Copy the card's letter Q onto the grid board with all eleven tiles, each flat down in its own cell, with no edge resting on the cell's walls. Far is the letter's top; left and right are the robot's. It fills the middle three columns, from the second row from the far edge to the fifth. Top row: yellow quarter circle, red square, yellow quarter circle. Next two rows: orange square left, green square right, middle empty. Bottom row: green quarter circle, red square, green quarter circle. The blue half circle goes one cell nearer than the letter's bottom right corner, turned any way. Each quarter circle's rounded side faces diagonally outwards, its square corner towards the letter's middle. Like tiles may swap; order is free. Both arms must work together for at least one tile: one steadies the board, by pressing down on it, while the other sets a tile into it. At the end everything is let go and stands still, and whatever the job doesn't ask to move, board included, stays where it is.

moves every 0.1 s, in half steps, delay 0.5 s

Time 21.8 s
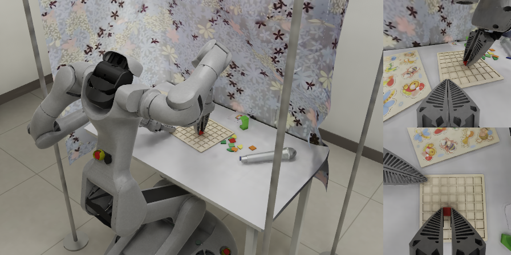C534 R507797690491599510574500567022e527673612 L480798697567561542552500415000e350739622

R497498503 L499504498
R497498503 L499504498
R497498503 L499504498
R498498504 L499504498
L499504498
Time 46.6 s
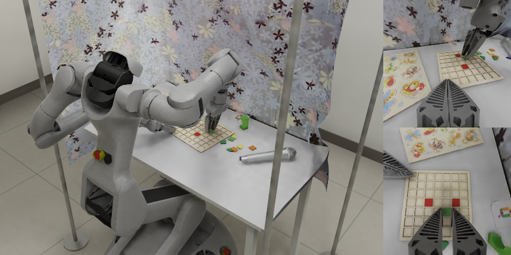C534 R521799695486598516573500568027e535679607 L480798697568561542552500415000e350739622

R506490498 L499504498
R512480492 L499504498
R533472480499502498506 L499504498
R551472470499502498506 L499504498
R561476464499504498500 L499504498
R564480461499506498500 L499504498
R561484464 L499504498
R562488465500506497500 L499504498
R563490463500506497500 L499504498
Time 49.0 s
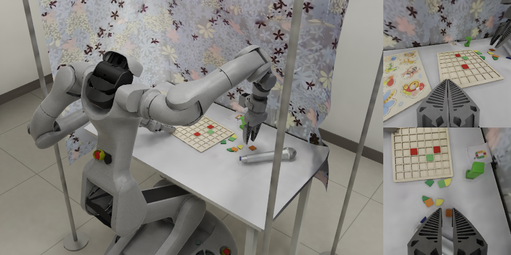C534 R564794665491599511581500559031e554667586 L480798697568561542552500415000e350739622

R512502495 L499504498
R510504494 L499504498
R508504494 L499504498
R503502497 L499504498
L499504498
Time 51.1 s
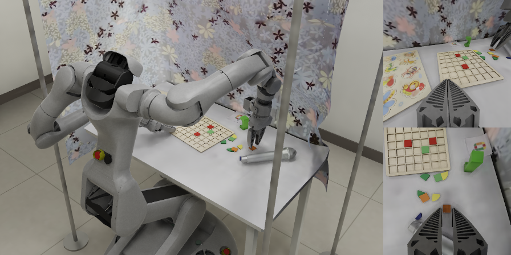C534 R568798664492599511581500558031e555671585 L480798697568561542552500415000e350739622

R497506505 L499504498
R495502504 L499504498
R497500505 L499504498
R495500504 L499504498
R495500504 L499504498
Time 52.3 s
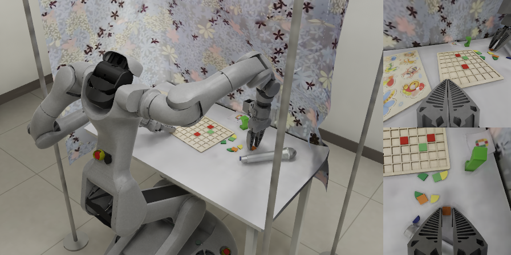C534 R567800665492599511581500558031e554673586 L480798697568561542552500415000e350739622

R500500500500500500488 L499504498
R501500502500500500494 L499504498
L499504498
L499504498
L499504498
L499504498
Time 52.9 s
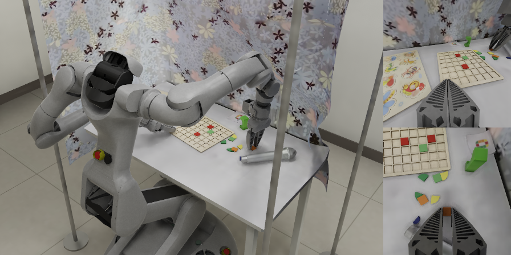C534 R567800665492599511581500558022e554673586 L480798697568561542552500415000e350739622

L499504498
L499504498
L499504498
L499504498
L499504498
L499504498
L499504498
R493490504500500500495 L499504498
R485482507500500500495 L499504498
R466476521500500497495 L499504498
R449476533500500497508 L499504498
R464484523 L499504498
R466490521 L499504498
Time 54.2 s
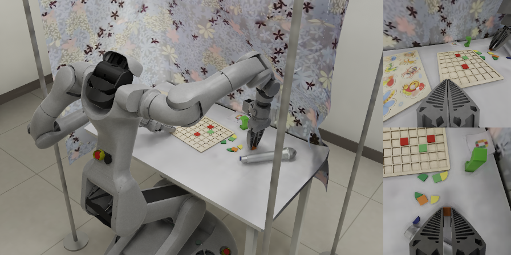C534 R566800665491599511581501558022e553672587 L480798697568561542552500415000e350739622

R454490529 L499504498
R439490536500496500500 L499504498
R466494521 L499504498
R464496523 L499504498
R450498527499498498500 L499504498
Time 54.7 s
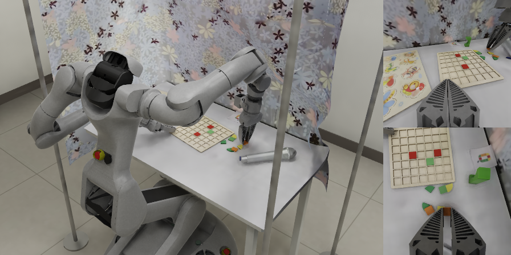C534 R557796671492599511581500558022e551670591 L480798697568561542552500415000e350739622

R438500535 L499504498
R464502520 L499504498
R464502520499496498500 L499504498
R452502530 L499504498
R435502534500494500500 L499504498
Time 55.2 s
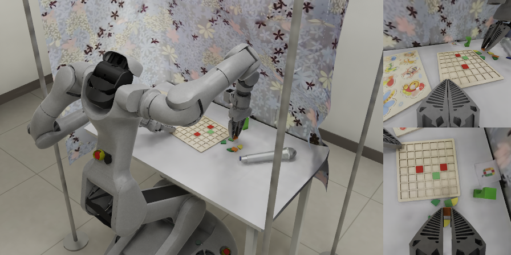C534 R544794679491599511580500561022e546670597 L480798697568561542552500415000e350739622

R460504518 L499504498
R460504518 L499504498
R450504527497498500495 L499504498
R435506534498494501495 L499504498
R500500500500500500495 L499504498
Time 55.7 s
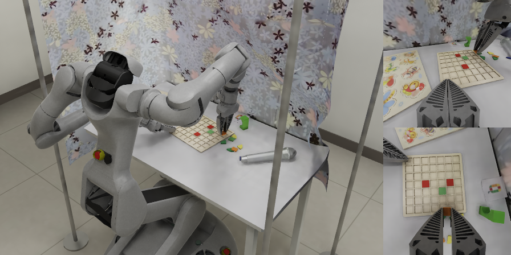C534 R531794687492599511577499563021e539673604 L480798697568561542552500415000e350739622

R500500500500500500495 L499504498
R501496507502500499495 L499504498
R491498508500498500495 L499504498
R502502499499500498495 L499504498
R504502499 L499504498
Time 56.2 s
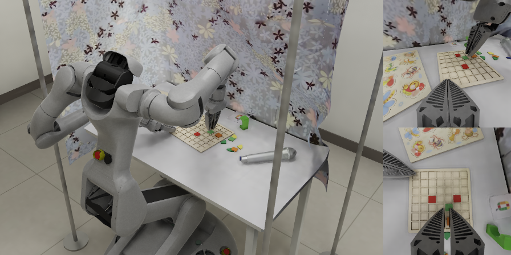C534 R522795691490599510576501565012e532676609 L480798697568561542552500415000e350739622

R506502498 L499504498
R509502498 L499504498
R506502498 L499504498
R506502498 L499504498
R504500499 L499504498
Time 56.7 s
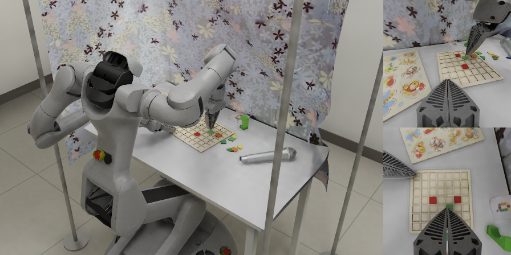C534 R520794693489599511575501566000e532676609 L480798697568561542552500415000e350739622

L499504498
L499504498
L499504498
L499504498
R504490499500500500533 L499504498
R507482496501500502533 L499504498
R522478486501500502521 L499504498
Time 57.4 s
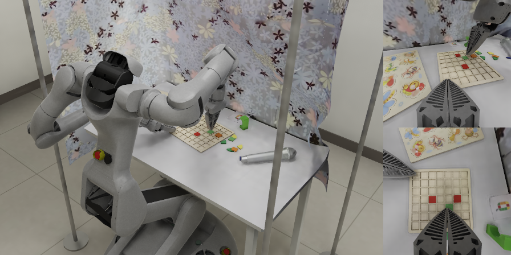C534 R521794692490599510576500565000e532676609 L480798697568561542552500415000e350739622

R533482483 L499504498
R531486487504500502500 L499504498
R526492491 L499504498
R522498492 L499504498
R519500494 L499504498
R513500497504500502500 L499504498
R512500498 L499504498
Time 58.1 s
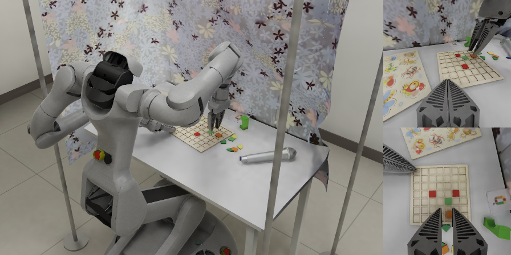C534 R526792688490599511576501565031e536673606 L480798697568561542552500415000e350739622

R510498499 L499504498
R508500501 L499504498
R506504500 L499504498
R504506499 L499504498
R500504500 L499504498
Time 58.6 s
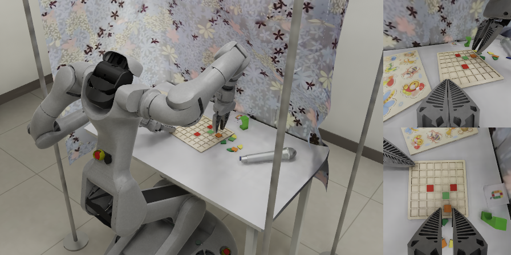C534 R531792686489599512576501565031e540671603 L480798697568561542552500415000e350739622

R498502501 L499504498
L499504498
L499504498
L499504498
L499504498
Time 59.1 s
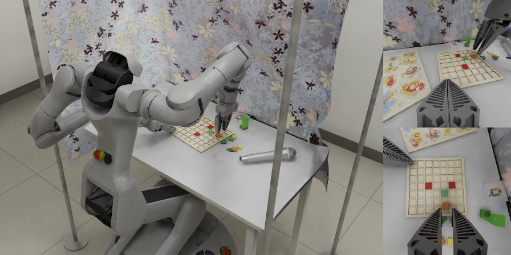C534 R533793685489599513576500565031e542671602 L480798697568561542552500415000e350739622

L499504498
L499504498
L499504498
R494508505 L499504498
R489516509 L499504498
R486516512 L499504498
R488512510 L499504498
R491510508 L499504498
R493510504 L499504498
R493510504 L499504498
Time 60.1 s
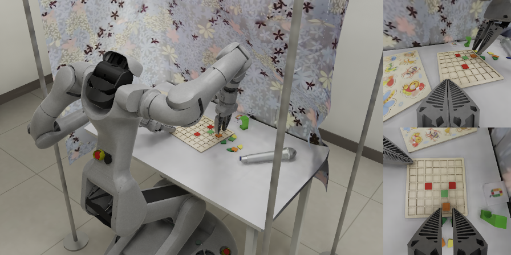C534 R532795686489599513576500565031e541672602 L480798697568561542552500415000e350739622

R494510505 L499504498
R494508505 L499504498
R495504504 L499504498
R497504503 L499504498
R498502504 L499504498
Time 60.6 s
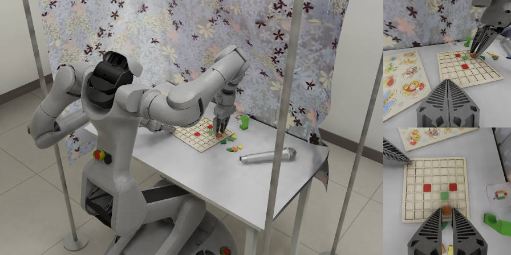C534 R530798687489599513576500565031e540675603 L480798697568561542552500415000e350739622

R498500504 L499504498
R497500503 L499504498
R497500503 L499504498
R497500503 L499504498
R497500503 L499504498
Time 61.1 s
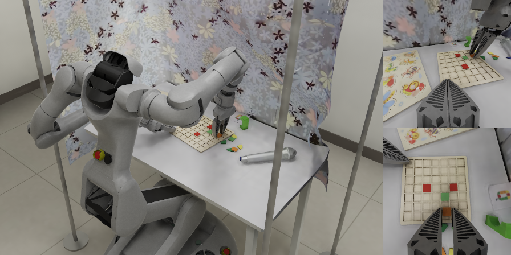C534 R530799687489599513576500565032e539677604 L480798697568561542552500415000e350739622

R497500503 L499504498
R497500503 L499504498
R497500503 L499504498
R497500503 L499504498
R497500503 L499504498
R497500503 L499504498
R497500503 L499504498
R497500503 L499504498
R497500503500498500487 L499504498
R497500503500498500487 L499504498
R497500503500498500493 L499504498
L499504498
L499504498
L499504498
L499504498
L499504498
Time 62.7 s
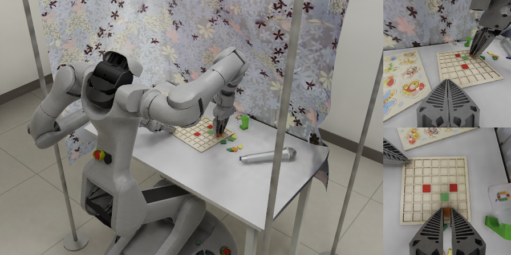C534 R530799688489599513576500566022e539677604 L480798697568561542552500415000e350739622

L499504498
L499504498
L499504498
L499504498
L499504498
L499504498
R498494501500500500495 L499504498
R497488503500500500495 L499504498
R479482512502500499495 L499504498
R464476520500502500508 L499504498
R445480531500500500500 L499504498
R439486536 L499504498
R444496527 L499504498
R449502520500498503500 L499504498
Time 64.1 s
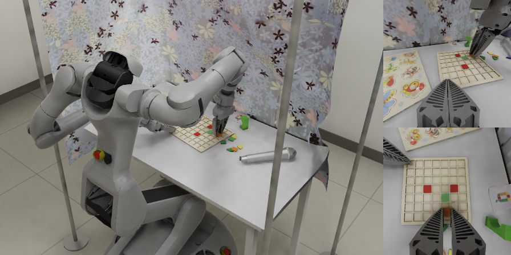C534 R529798689489599513575500566022e537677605 L480798697568561542552500415000e350739622

R452504520 L499504498
R456504519 L499504498
R465506514 L499504498
R477504507500500500500 L499504498
R481504506 L499504498
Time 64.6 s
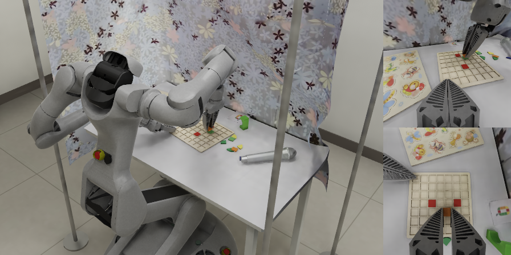C534 R517795696489599513574499567022e530678610 L480798697568561542552500415000e350739622

R482504507e487524506 L499504498
R482506507e485526504 L499504498
R489512499 L499504498
R490508501 L499504498
R488506502 L499504498
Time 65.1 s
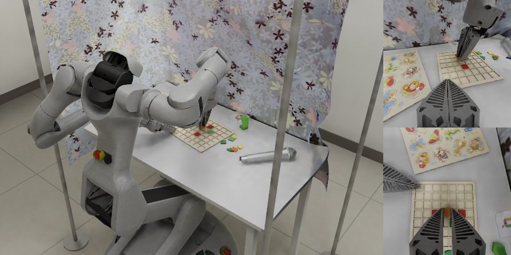C534 R510796699489598513574499568022e525682613 L480798697568561542552500415000e350739622

R493502501 L499504498
R497504500 L499504498
R497508500 L499504498
R499506498e494518500 L499504498
Re497514500 L499504498
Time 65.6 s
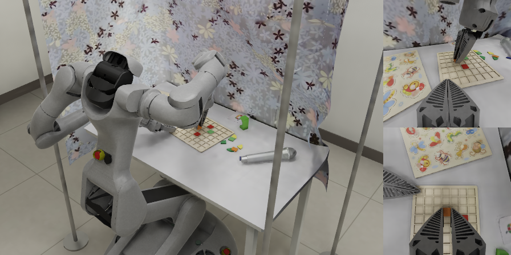C534 R506797701488598513574500568022e522686614 L480798697568561542552500415000e350739622

R502504493 L499504498
R500502494 L499504498
L499504498
L499504498
L499504498
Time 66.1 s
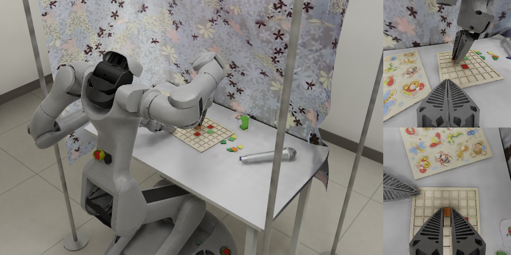C534 R506798702489598514574499568022e521687614 L480798697568561542552500415000e350739622

L499504498
L499504498
L499504498
L499504498
L499504498
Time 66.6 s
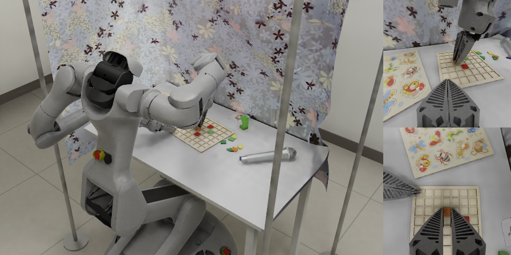C534 R506798701488598513574500567022e521688614 L480798697568561542552500415000e350739622

R500502503 L499504498
R500502503500498500500 L499504498
L499504498
L499504498
L499504498
L499504498
L499504498
L499504498
L499504498
L499504498
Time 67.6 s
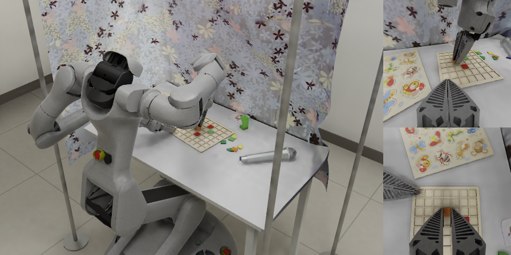C534 R506798701488598513574500568022e521688614 L480798697568561542552500415000e350739622

L499504498
L499504498
L499504498
L499504498
R500500500500500500514 L499504498
R500500500500500500505 L499504498
L499504498
L499504498
L499504498
L499504498
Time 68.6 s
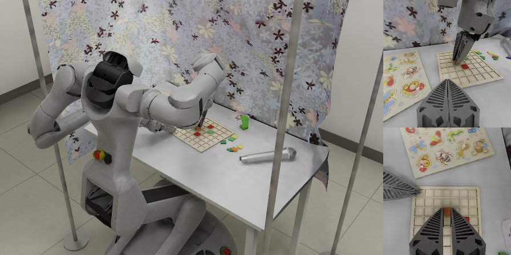C534 R506799701488598513573500568028e521688614 L480798697568561542552500415000e350739622

L499504498
L499504498
L499504498
R505490496 L499504498
R511482491 L499504498
R534472482500502500506 L499504498
R549470469500504500506 L499504498
R561474464500508500500 L499504498
R563480460500510500500 L499504498
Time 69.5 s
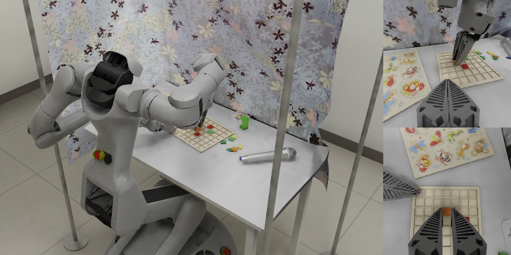C534 R506799701488599512573500568027e523687613 L480798697568561542552500415000e350739622

R561484461499510498500 L499504498
R563486460499510498500 L499504498
R564490458499510498500 L499504498
R562492458499510498500 L499504498
R562492458500510500500 L499504498
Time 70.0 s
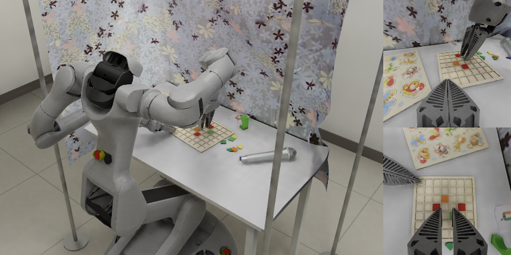C534 R517794693489599513575500566031e533680608 L480798697568561542552500415000e350739622

R563494457500510500500 L499504498
R561494461500510500500 L499504498
R558496464500510500500 L499504498
R555498466500510500500 L499504498
R548498470500508500500 L499504498
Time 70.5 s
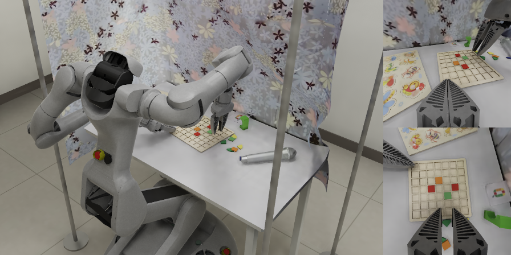C534 R531793683491599512579500561031e544675600 L480798697568561542552500415000e350739622

R536496480 L499504498
R530496485502504499500 L499504498
R525498486 L499504498
R524498488 L499504498
R521498490500502497500 L499504498
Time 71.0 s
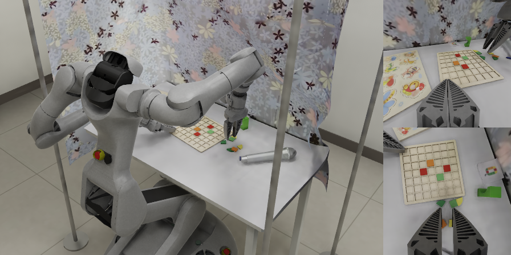C534 R546794672492599511584501554031e551673591 L480798697568561542552500415000e350739622

R515498493 L499504498
R515498493 L499504498
R515498493 L499504498
R512500495 L499504498
R510500497 L499504498
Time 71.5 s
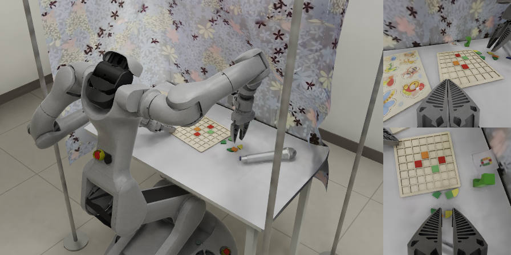C534 R551794669492599512585500553031e554672587 L480798697568561542552500415000e350739622

R507500496 L499504498
R503500497 L499504498
L499504498
L499504498
L499504498
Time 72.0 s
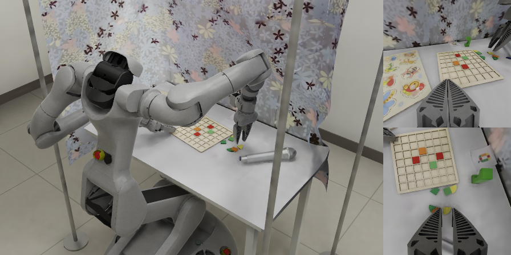C534 R554795667493599512585500552031e554672586 L480798697568561542552500415000e350739622

L499504498
L499504498
L499504498
L499504498
R498506507500502500500 L499504498
R495514512 L499504498
R490518513 L499504498
R489512509 L499504498
R491512505 L499504498
R493512504 L499504498
R491514505 L499504498
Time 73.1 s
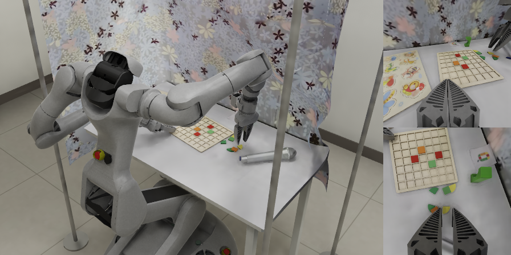C534 R554796668494599512585499552031e554672586 L480798697568561542552500415000e350739622

R491514505 L499504498
R491512505 L499504498
R493510504 L499504498
R494508505 L499504498
R495506504 L499504498
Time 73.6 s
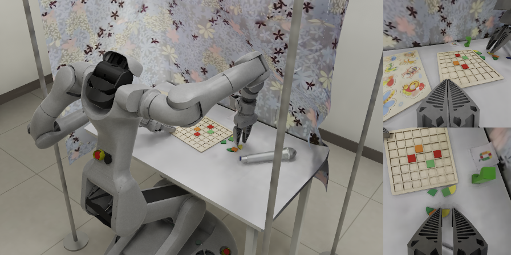C534 R554798669494599511585499552031e553675588 L480798697568561542552500415000e350739622

R494504502 L499504498
R494502502 L499504498
R494502502 L499504498
R496502501 L499504498
L499504498
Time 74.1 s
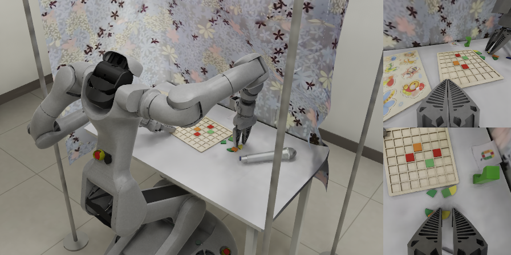C534 R553800670494599511586499552031e553676589 L480798697568561542552500415000e350739622

L499504498
L499504498
L499504498
L499504498
R500500500500502500488 L499504498
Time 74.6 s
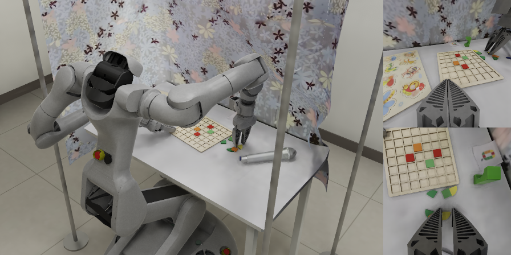C534 R553801670493599512586500552031e553677589 L480798697568561542552500415000e350739622

R500500500500500500488 L499504498
R502500499500500500493 L499504498
L499504498
L499504498
L499504498
L499504498
L499504498
L499504498
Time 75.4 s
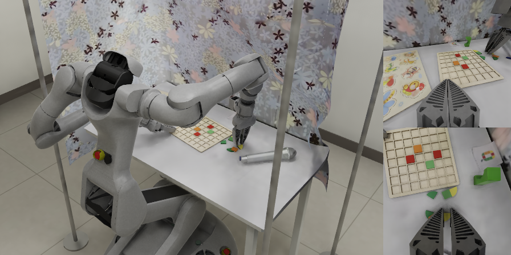C534 R552800670493599512586500551020e553677589 L480798697568561542552500415000e350739622

L499504498
L499504498
L499504498
L499504498
L499504498
R500498500500500500507 L499504498
R500498500500500500507 L499504498
R500490500 L499504498
R500484500 L499504498
R510470487500500500507 L499504498
R516460476500500500507 L499504498
R516472481 L499504498
R509488495 L499504498
R504498499 L499504498
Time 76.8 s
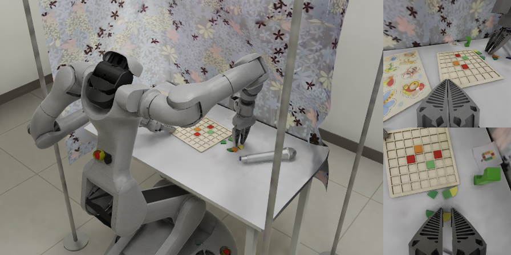C534 R552799670493599512586500552025e553676588 L480798697568561542552500415000e350739622

R504498499 L499504498
R504498499 L499504498
R504498499 L499504498
L499504498
L499504498
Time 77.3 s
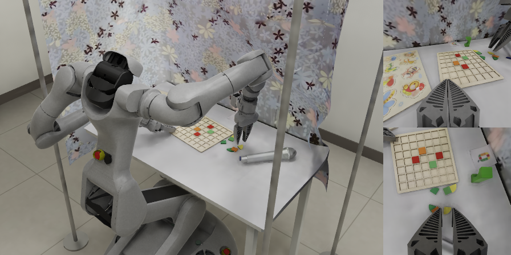C534 R554795667493599512586500552031e555672586 L480798697568561542552500415000e350739622

L499504498
L499504498
R498508507500506500500 L499504498
R495516512500510500500 L499504498
R489518512500508503500 L499504498
R490518506 L499504498
R491516505 L499504498
R488514505 L499504498
R488514508 L499504498
R487514509 L499504498
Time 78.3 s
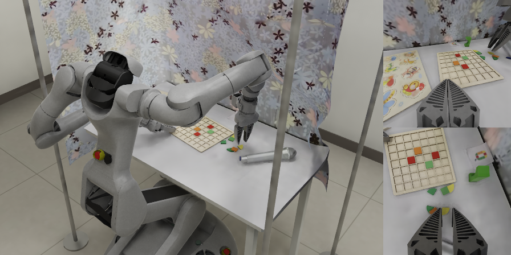C534 R555796669494599512588499548031e554673587 L480798697568561542552500415000e350739622

R488510508 L499504498
R490506506 L499504498
R492506506 L499504498
R492506506 L499504498
R491504505 L499504498
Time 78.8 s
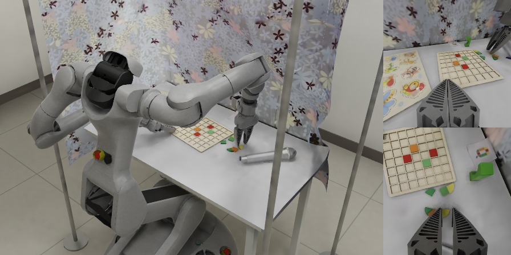C534 R554799669494599512588500547031e553676588 L480798697568561542552500415000e350739622

R493502504 L499504498
R494500505 L499504498
R494500505 L499504498
R492502506 L499504498
R493502504 L499504498
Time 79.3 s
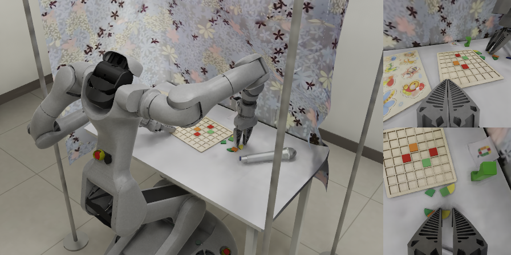C534 R554800669494599512588500547031e553677588 L480798697568561542552500415000e350739622

R496500501 L499504498
L499504498
L499504498
R498500501500500500488 L499504498
R498500501500500500488 L499504498
R500500500500500500494 L499504498
L499504498
L499504498
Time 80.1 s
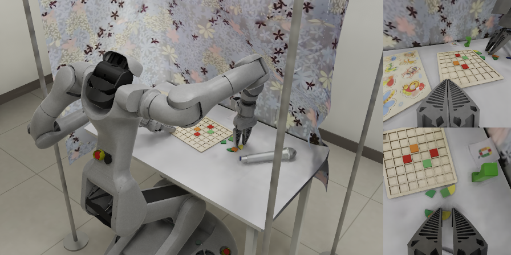C534 R553801670493599512588500548031e553677588 L480798697568561542552500415000e350739622

L499504498
L499504498
L499504498
L499504498
L499504498
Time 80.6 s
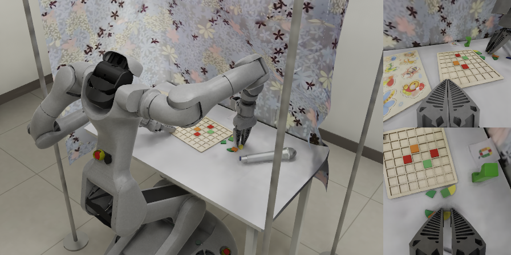C534 R553801670493599512588500548022e553677589 L480798697568561542552500415000e350739622

L499504498
L499504498
L499504498
L499504498
R497490505500500500495 L499504498
R492480509500500500495 L499504498
R476472528500500500495 L499504498
R464472541500498500508 L499504498
R453480550500492500500 L499504498
R452488551500488500500 L499504498
R454494547500486500500 L499504498
R453498550500484500500 L499504498
R450500555501482502500 L499504498
R450502553503484500500 L499504498
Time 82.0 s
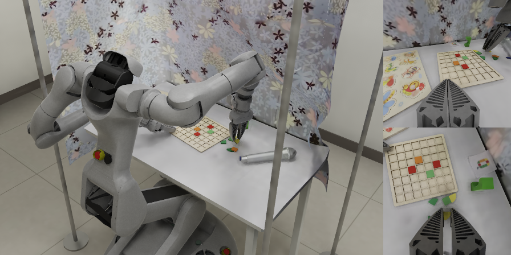C534 R547795678492599513587500549022e549677594 L480798697568561542552500415000e350739622

R454508547502486499500 L499504498
R458508541500486500500 L499504498
R464510535500488500500 L499504498
R475510526500490500500 L499504498
R478510521500492500500 L499504498
